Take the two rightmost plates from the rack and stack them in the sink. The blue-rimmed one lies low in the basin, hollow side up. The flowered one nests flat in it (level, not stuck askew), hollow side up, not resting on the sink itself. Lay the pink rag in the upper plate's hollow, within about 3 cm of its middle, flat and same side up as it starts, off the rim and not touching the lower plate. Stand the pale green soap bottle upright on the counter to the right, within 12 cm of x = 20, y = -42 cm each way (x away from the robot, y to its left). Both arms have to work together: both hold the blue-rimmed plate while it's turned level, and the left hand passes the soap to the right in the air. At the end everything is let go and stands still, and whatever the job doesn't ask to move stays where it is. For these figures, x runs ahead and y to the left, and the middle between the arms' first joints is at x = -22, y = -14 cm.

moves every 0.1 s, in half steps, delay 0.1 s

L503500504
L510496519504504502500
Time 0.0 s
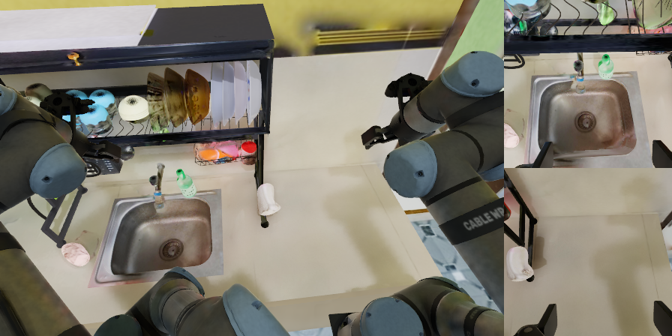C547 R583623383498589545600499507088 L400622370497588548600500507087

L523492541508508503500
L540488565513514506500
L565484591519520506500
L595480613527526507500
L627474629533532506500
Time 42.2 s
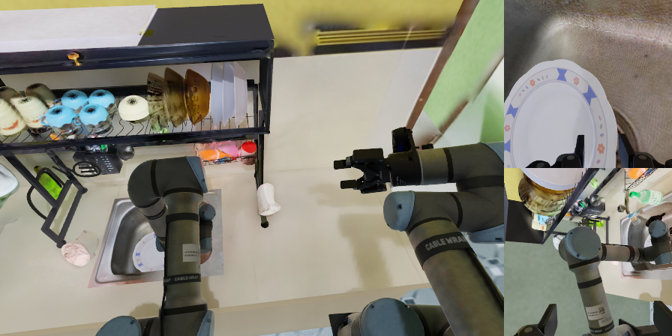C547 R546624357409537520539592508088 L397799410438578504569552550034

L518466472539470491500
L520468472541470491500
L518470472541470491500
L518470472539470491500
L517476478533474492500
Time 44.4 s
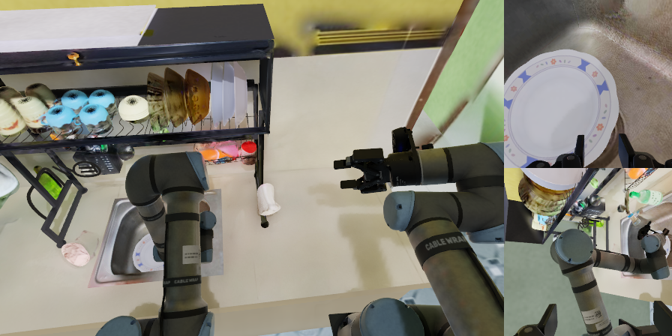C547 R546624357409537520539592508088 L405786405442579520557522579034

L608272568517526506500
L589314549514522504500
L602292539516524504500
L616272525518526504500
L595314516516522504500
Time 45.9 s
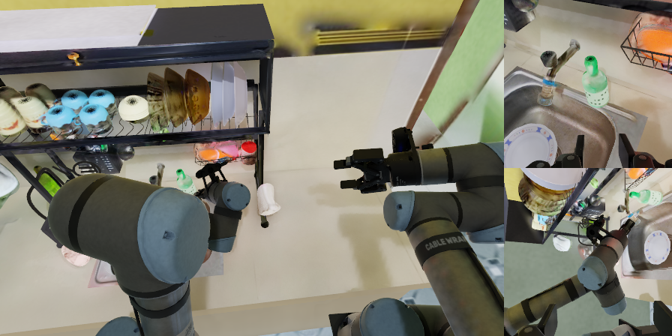C547 R546624357409537520539592508088 L451696404454566560583506556034

L566346391518524498500
L553368396516522498500
L539394410512518498500
L527424433510514499500
L516452456506508501500
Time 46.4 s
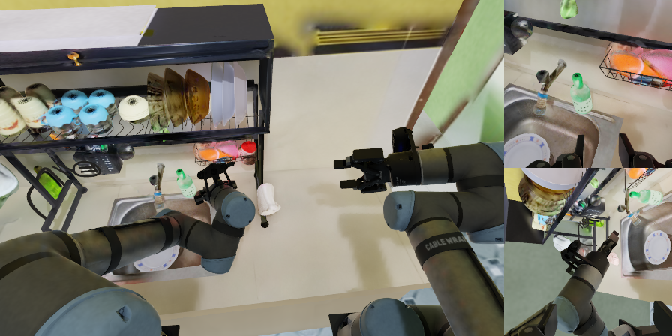C547 R546624357409537520539592508088 L460674390463560571589501546034

L507472475504506500500
L504484486
L501492494
L499496496
hold
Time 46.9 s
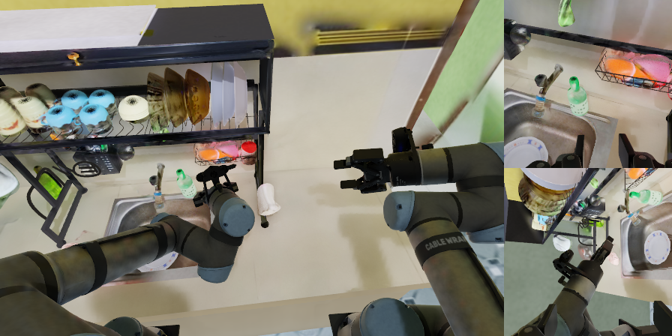C547 R546624357409537520539592508088 L462670385465559573590500543034

hold
L503492504
L513474522498508498500
L529446544497520494500
L546408570497534492500
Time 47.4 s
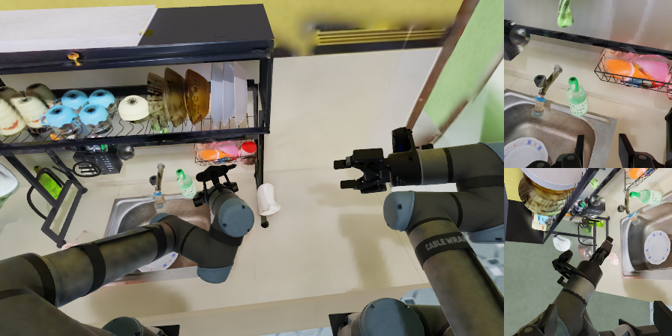C547 R546624357409537520539592508088 L462669386466559573591500542034

L560366588499548492500
L566322597505558493500
L569284595511566495500
L566254585518572498500
L549302561516556500500
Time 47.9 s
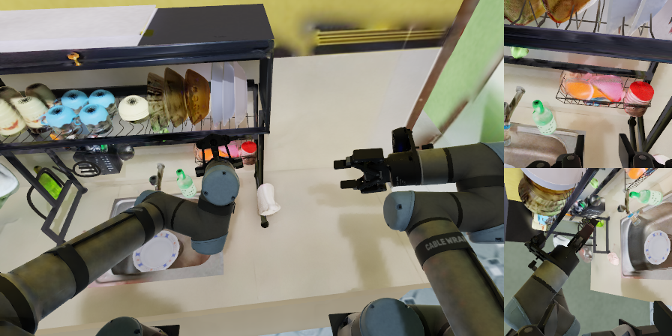C547 R546624357409537520539592508087 L471649398488560579598496518034

L541298543520554504500
L535304527523550507500
L530314516523546507500
L523346509519536506500
L516394504513524506500
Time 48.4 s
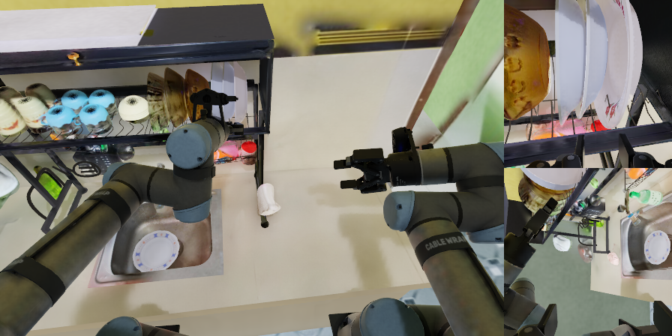C547 R546624357409537520539592508087 L478618405511551585599497489034

L508436501510514503500
L504466500506508503500
L500484502
L500492502
L498496502
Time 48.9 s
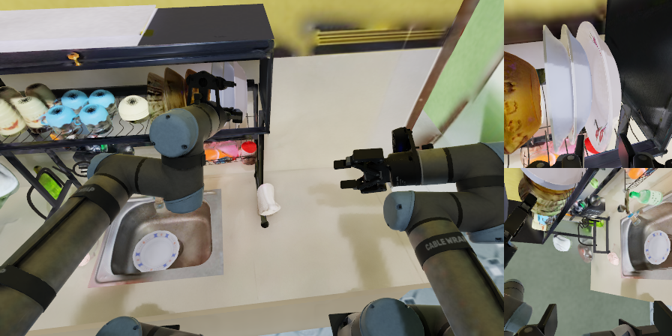C547 R546624357409537520539592508087 L479608405517547587598500480034

L498496502
hold
hold
hold
hold
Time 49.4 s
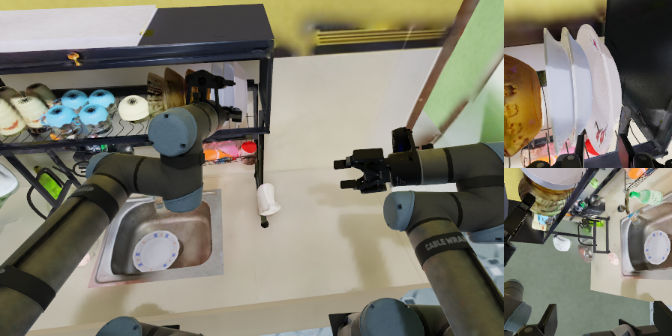C547 R546624357409537520539592508087 L479607405518547587598500480034

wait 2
L503502504502500496485
L505500507507500493485
L512496516518500484485
L517496522527502477490
L523494529538504470500
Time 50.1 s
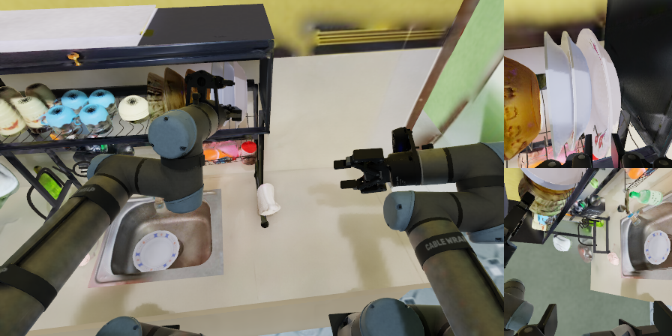C547 R546624357409537520539592508087 L480607406519543588598498480020

L526492533545504465500
L526492535545504465500
L526492537544504467500
L521496539535504474500
L519500541527504479500
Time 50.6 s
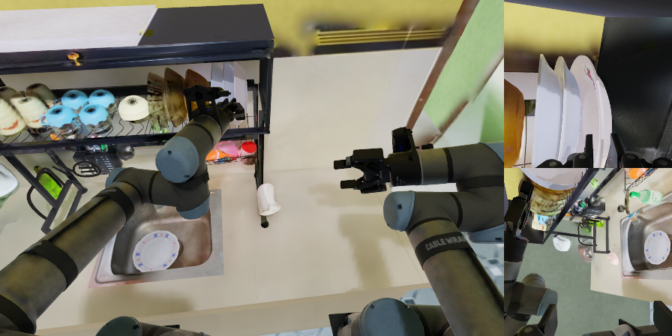C547 R546624357409537520539592508087 L483605411525522594597488477019

L515504542518502486500
L513506544509502491500
L512506546504500497500
L512504546
L512506546
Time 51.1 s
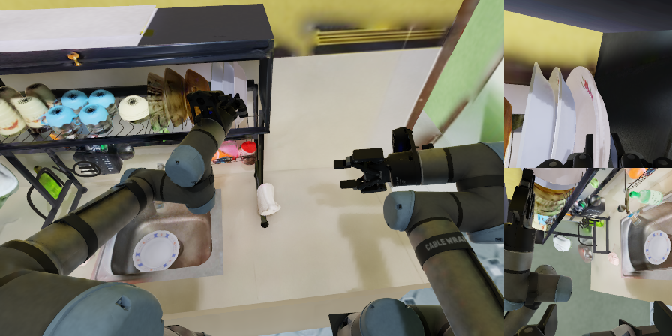C547 R546624357409537520539592508087 L486605418528509596595482474019

L511506544
L508504531
L508504529500502500495
L507504527500502500495
L507504523500502500495
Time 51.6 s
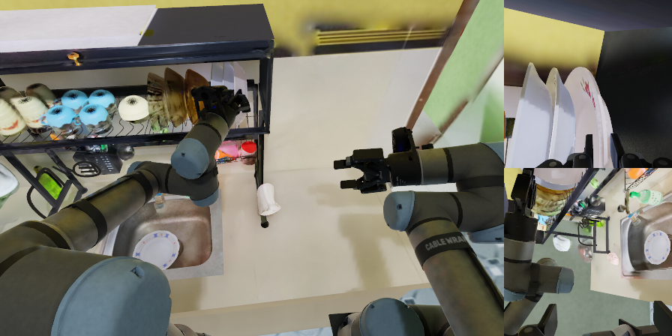C547 R546624357409537520539592508087 L487606423528509596595482474019

L505504521
L504502515
L503502510
L501502506500500500486
L501502504500500500486
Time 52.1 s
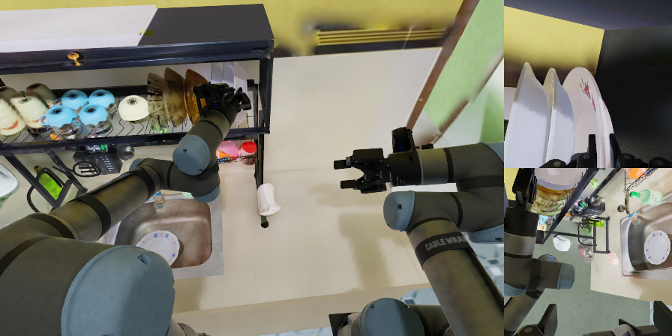C547 R546624357409537520539592508087 L488606426528509596595482474014

L500500502500500500486
L498498502
L498494500500500500494
L496488498500500500494
L497480494500500500494
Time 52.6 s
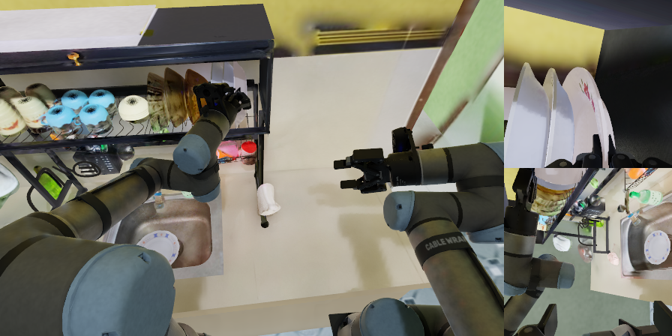C547 R546624357409537520539592508087 L488606426528509596595482474006

L497470490
L498464486
L498460482
L500464484
L500468484
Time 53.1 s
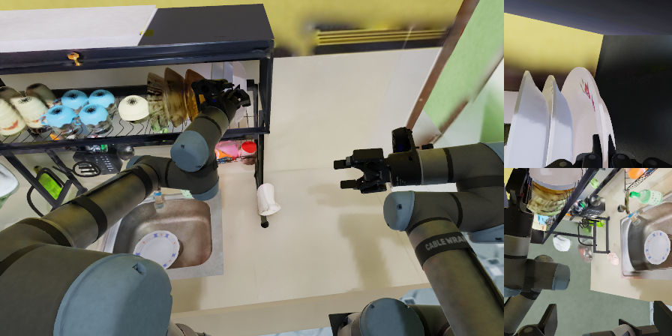C547 R546624357409537520539592508087 L487602425528509595595482474006

L500476488
L499484492
L501490494
L500492496
L500494498
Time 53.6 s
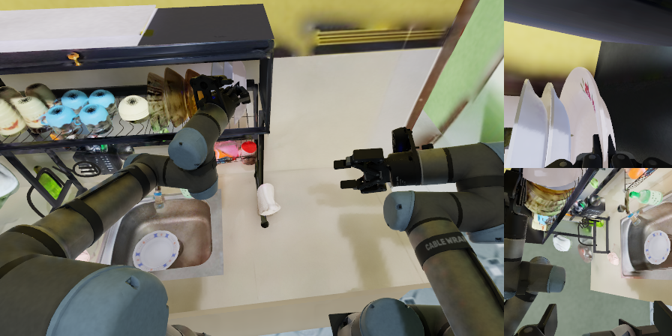C547 R546624357409537520539592508087 L487600424528509595595482474006

hold
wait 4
L500500496
L501498494
L500492484
L501488478
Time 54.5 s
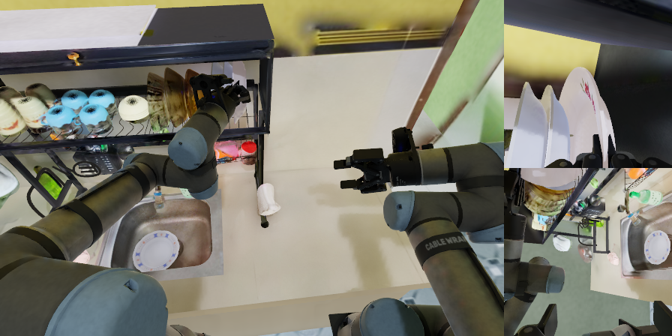C547 R546624357409537520539592508087 L487599423528508596595482474006

L502484470
L502482466
L503480462
L503478460
L503480458
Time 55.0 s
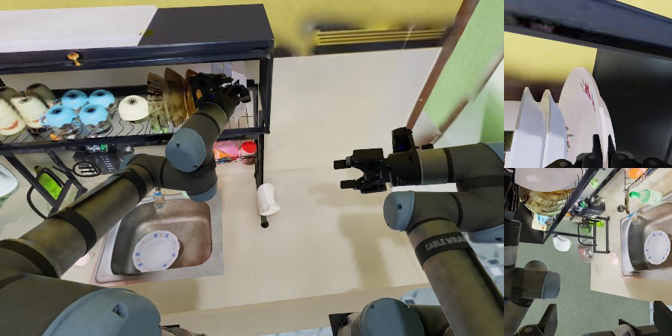C547 R546624357409537520539592508087 L488595419528508596595482474006

L503482458
L503488456
L504494454
L502498454
L502500452
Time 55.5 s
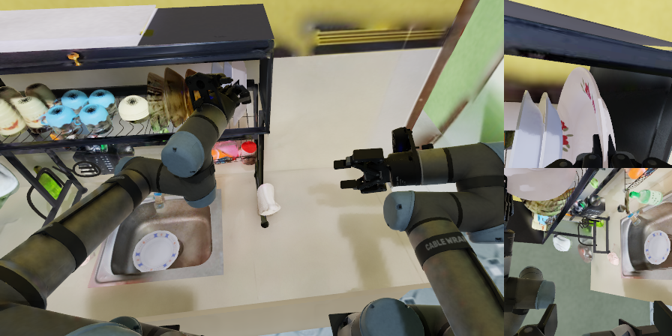C547 R546624357409537520539592508087 L488592413528508596595482474006

L502502452
L504504452
L504504452
L504504452496500500494
L504504452
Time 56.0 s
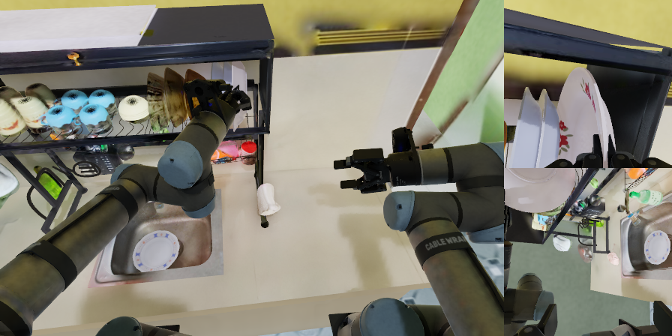C547 R546624357409537520539592508087 L489592406528508596595482474006

L504504452
L504504452
L504504452
L504504452
L504504452
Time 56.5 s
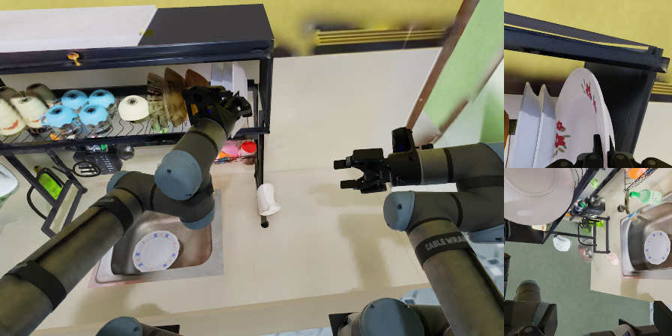C547 R546624357409537520539592508087 L489592398528509596595482474005

L504504452
L504504452
L504504450496500500495
L504504450
L504506450
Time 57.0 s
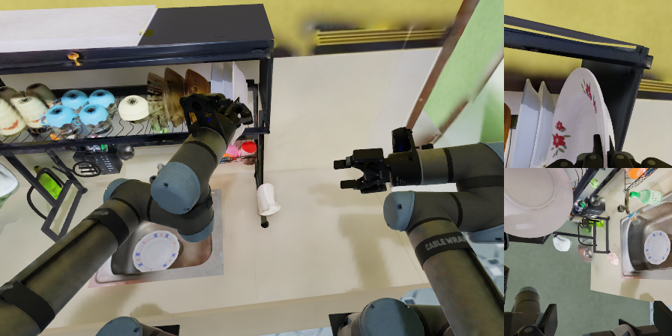C547 R546624357409537520539592508087 L489592391528509596595481474005

L504506452
L504506452
L504504452
L504506452496500500495
L504508454
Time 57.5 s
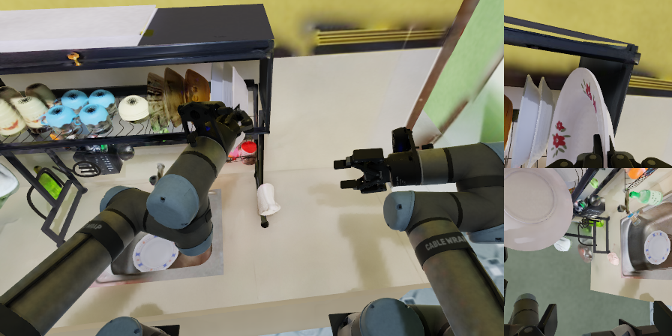C547 R546624357409537520539592508087 L490592384528510596595481474005

L501514458494494497495
L501522462492490497495
L498530466489484495495
L496536469487480492495
L494542471485478492495
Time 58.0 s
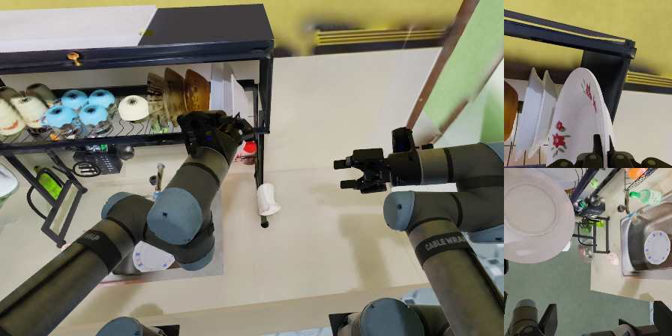C547 R546624357409537520539592508087 L490593378524513596595479479005

L493546475483476490495
L493548475483474490495
L495548477483474490495
L495546475483474490495
L495544475483474490495
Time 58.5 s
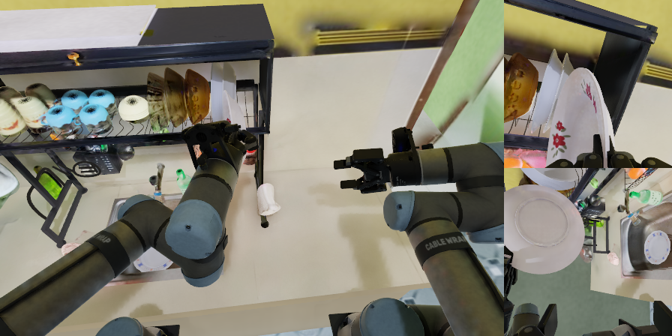C547 R546624357409537520539592508087 L489600374513520597596473493005

L495544475483474490495
L493544475483474490495
L493544475483474490495
L493544475483474490495
L493544475483474490495
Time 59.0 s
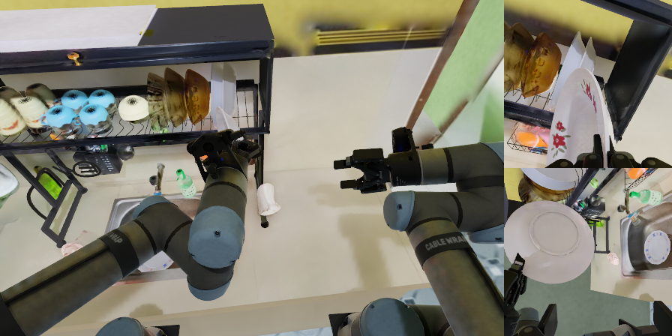C547 R546624357409537520539592508087 L488605370502527596595468507005

L495544477483474492495
L496534481489480495495
L496534483489482495495
L496532483489482495495
L496530485491484495495
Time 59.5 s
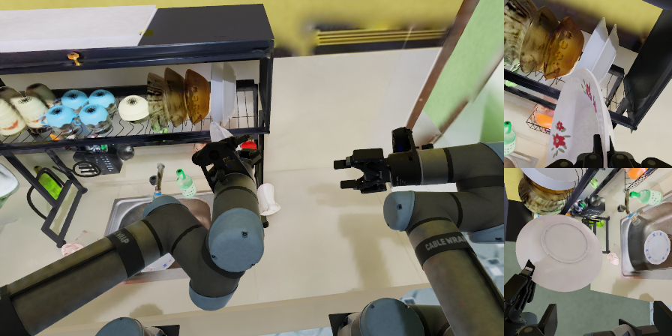C547 R546624357409537520539592508087 L486611367491535593591465522005

L496530485489484495495
L498528486491484495495
L498526486491486495495
L498524488493488495495
L498522488493488495495
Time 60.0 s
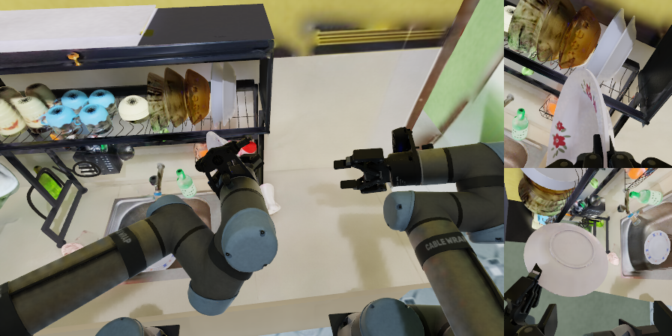C547 R546624357409537520539592508087 L486615365484540590588464532005

L497522490493488495495
L497520490493490495495
L499518490493490495495
L499518492494490497495
L499514492494492497495
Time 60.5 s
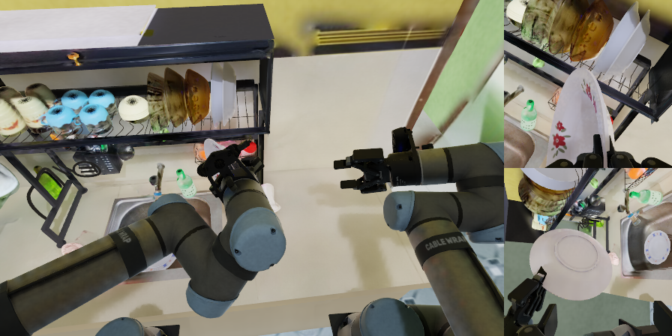C547 R546624357409537520539592508087 L485618363480544588585463538005

L499514494494492497495
L499514494496494498495
L499514494496494498495
L501512494496494498495
L500512496496496500495
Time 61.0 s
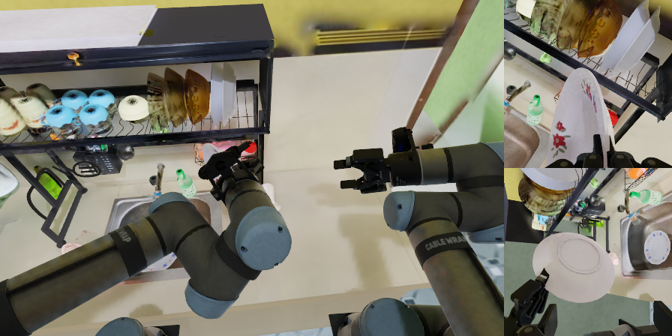C547 R546624357409537520539592508087 L485620362477546586583462542005

L500510496496496500495
L500510496496496500495
L500510496496496500495
L500510496496496498495
L500510496
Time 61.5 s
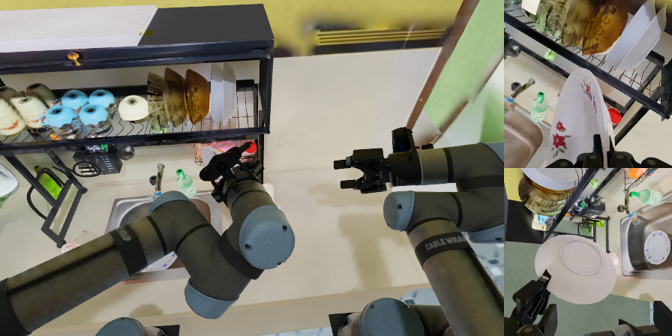C547 R546624357409537520539592508087 L485621361476548585581462544005

L500510496496496498495
L500510496
L500510496496496500495
L500510496496496500495
L500508496
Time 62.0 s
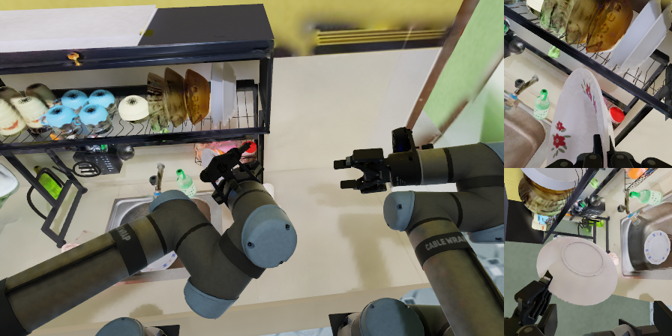C547 R546624357409537520539592508087 L485622361475549583580462547005

L500508498
L500506498
L500504500
hold
hold
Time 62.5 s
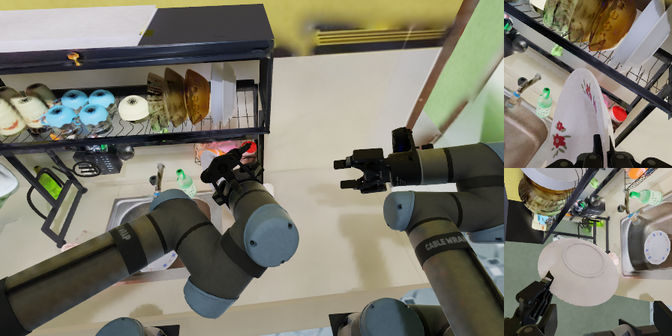C547 R546624357409537520539592508087 L484623360474550583579463548005

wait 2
L499506506500498502495
L499522522495498509495
L494546548490496519495
L486576581482492532495
L474612614472490545495
L456648642461488558495
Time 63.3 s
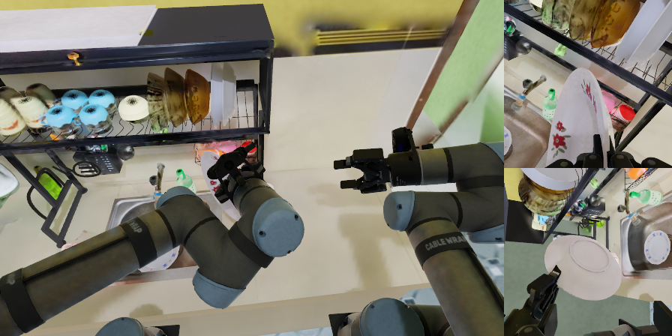C547 R546624357409537520539592508087 L484628365469551580581471551005

L431686665449488566495
L439654631457490553495
L414680638449490556495
L388710639438488559495
L403672611450490546495
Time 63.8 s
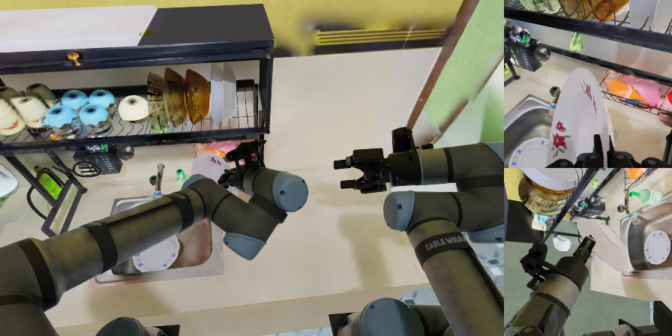C547 R546624357409537520539592508087 L476652386448555565581508558005

L371708613437490551495
L400656578453492536495
L365696580439490539495
L332734574426490541495
L358694555437492532495
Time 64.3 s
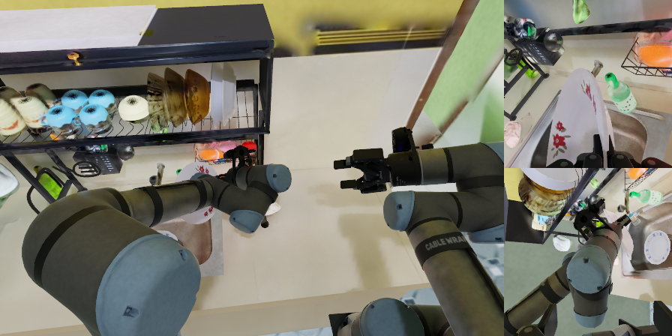C547 R546624357409537520539592508087 L459680402432557545572543554005

L327728543425490533495
L370668524445492523495
L342700508435492524495
L322724488425490521495
L353684484437492516495
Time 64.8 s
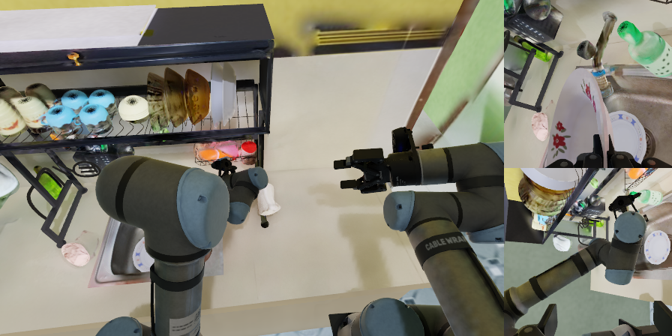C547 R546624357409537520539592508087 L436711408421557522561570537005

L339700464432492514495
L340702446430492509495
L373658452445494507495
L374658440443492503495
L387646433447492501495
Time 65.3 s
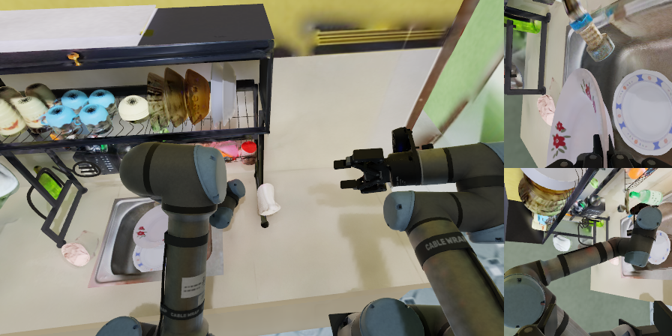C547 R546624357409537520539592508087 L413741403416555499554583512005

L398632433452494500495
L421604442462494499495
L447570459474496499495
L469540474484498500495
L484520486492500499495
